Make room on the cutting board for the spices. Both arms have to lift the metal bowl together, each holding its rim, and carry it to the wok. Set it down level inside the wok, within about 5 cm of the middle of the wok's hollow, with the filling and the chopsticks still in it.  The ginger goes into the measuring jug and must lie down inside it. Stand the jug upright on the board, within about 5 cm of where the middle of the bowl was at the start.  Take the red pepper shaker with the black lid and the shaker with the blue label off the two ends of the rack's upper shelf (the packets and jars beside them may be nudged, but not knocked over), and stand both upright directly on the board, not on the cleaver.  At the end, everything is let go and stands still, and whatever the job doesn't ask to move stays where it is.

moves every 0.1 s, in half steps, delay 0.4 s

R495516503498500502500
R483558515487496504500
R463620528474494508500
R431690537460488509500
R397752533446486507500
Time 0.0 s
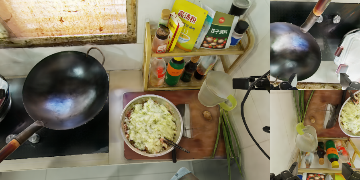C564 R581620313499587549400501496087 L396621304497587549400500492088

R409712523455488504500
R386740505449486500500
R370750480446484493500
R394700478457486493500
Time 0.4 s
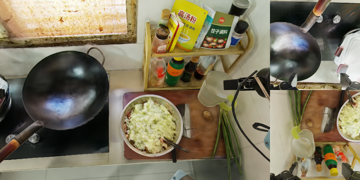C564 R577632316495591541400498494087 L396621304497587549400500492088

R387704459458484487500
R397684448462484483500
R415654449470486485500
R440610459480490488500
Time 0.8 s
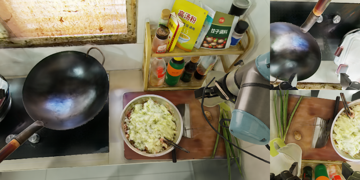C564 R564661318493598521401495489087 L396621304497587549400500492088

R464568472487494492500
R480536484493498495500
R489518492
R495508495
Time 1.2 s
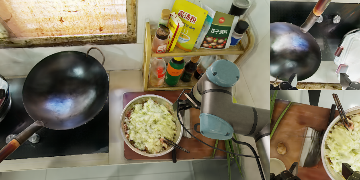C564 R552683313498600504401498483087 L396621304497587549400500492088

R498504498
hold
hold
hold
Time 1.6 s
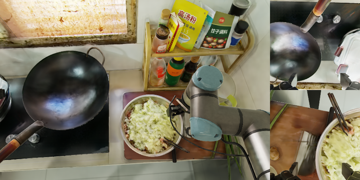C564 R549689311500600500402500481087 L396621304497587549400500492088

hold
L509506506498500500500
L537522520492500497500
L580548540485500491500
L634578557473498489500
L690610567464498488500
L741640563455496490500
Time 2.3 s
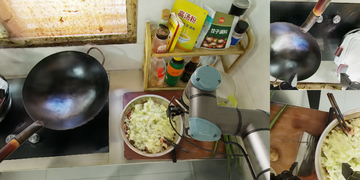C564 R549689310501600500402501481087 L397621304497587549400501492088

L701616546463496494500
L729634527460494497500
L752650500457492505500
L704622492467494505500
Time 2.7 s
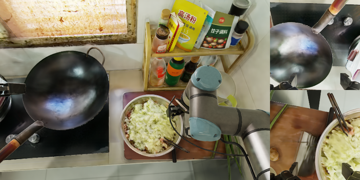C564 R549689310501600500402501481087 L410629310500591541400504492088

L729640468463492512500
L737652441464490518500
L688624447471492515500
L696634424472490522500
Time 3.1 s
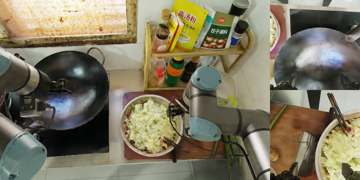C564 R549689310501600500402501481087 L438645315501597524401504489088

L684636405476490524500
L676636394479490527500
L654624394483492528500
L616596412488494522500
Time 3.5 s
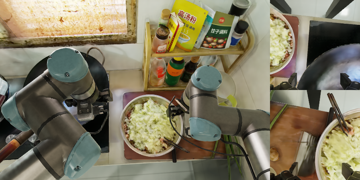C564 R549689310501600500402501481087 L464662310495599510401496485088

L575562438493496515500
L545536463496498510500
L524518480
L512508490
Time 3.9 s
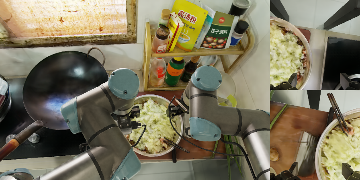C564 R549689310501600500402501481087 L485678299484599500403485482088

L507504495
L504500499
hold
hold
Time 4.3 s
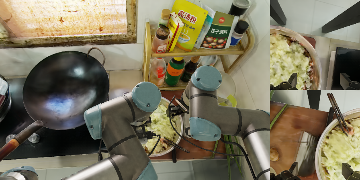C564 R549689310501600500402501481087 L492684293479598498404479481088

hold
hold
hold
R500506500500500500460 L493508505495500493460
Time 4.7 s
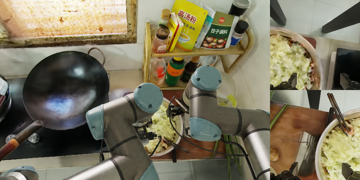C564 R549689310501600500402501481087 L492684292479598497404479481088

R500512500500500500460 L488514510492498486460
R500520500500500500460 L484522513487498482460
R500524498 L479526517484498477490
R500528498500500502464 L477528518482498475468
R500528498500500502481 L477530518482498475483
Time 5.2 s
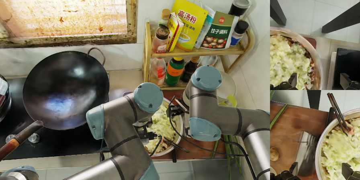C564 R549689311501600500402501481087 L492684293480598497404480482088

R500528498 L477532518480498474500
R500528498 L479534517480498472500
R500528498 L481536515484498477500
R500528498 L482538513485498479500
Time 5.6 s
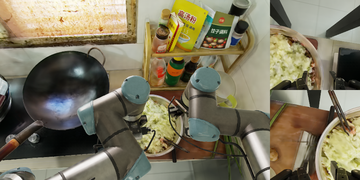C564 R549691311501600500402501481048 L490687294488599491403487482048

R501530496 L486540510490498486500
R501530496 L488542508493498493500
R501530496 L493544505
R500528498 L495544503
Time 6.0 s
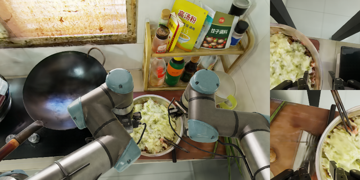C564 R549694311500600500402500481044 L488691296499599483402496482044

R500528498 L496544501
R500528498 L496546499
R500522498498500500460 L496536499500500500460
R500516498498500500460 L496526499500500500460
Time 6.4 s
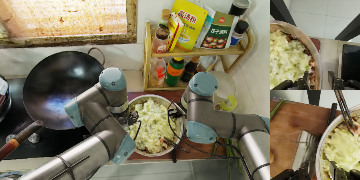C564 R549698311500600501402500481044 L487695298503598480402499481044

R501510496498500500460 L498516500500500500460
R501506496 L498508500
R499506496500500500464 L498504500500500500468
R498504498500500500480 L498502500500500500483
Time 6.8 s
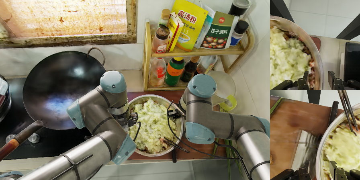C564 R549700311500600500402500481044 L487700298503598479402499481044

R499500496500500498490 L492504499500500502488
R501500496500500498490 L492504499500500502488
R501500496500500498490 L492502499500500502488
L494502499
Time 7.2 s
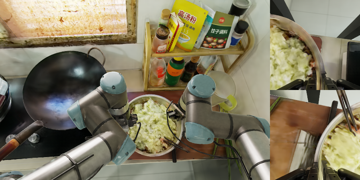C564 R548701311499600500402499481010 L487701298504598479402500481012

L494502499
L494502499
L494502499
R500490498 L494490499
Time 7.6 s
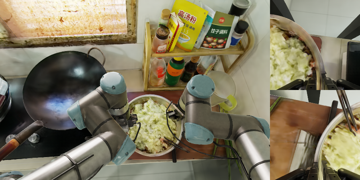C564 R548701311500600501402500481010 L487701298504598479402500481012

R500478498 L494478499
R502466498 L494468499
R504456503 L498456502
R505448505 L499452504
R507448507 L501450504
R509446508 L503448505
R509446508 L503448507
R511446508 L505448507
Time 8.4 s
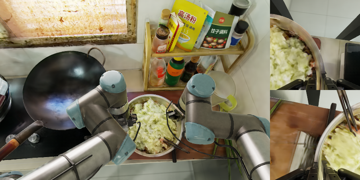C564 R548699310500600500402500481010 L487699297504598479402500481012

R511446508 L505448507
R511446508 L505448507
R511446508 L505448507
R511446508 L505448505
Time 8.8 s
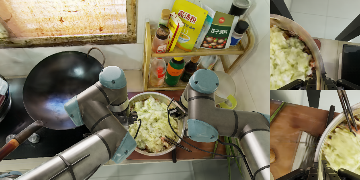C564 R548693310500600500402500481010 L487693298504598479402500481012

R513446508 L505448505
R513446508 L505448505
R513446508 L505448505
R513446508 L505448507
